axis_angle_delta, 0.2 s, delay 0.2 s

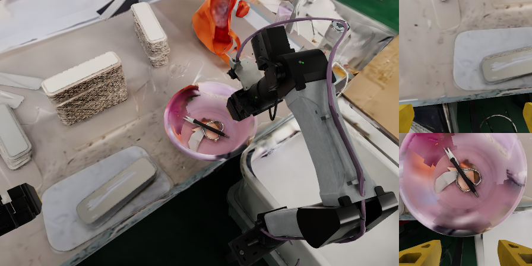R 282 -279 288, 40 1 -92, 3 -100 0, 47. L 274 277 312, 47 0 -88, 3 -100 1, 94. Camera 9 22 811, 42 -27 -86, -48 -88 4

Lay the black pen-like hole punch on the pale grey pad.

right position: 5.1 -0.4 -9.9; rotation: -0.08 0.38 0.92 21.5; gripper: 2.8
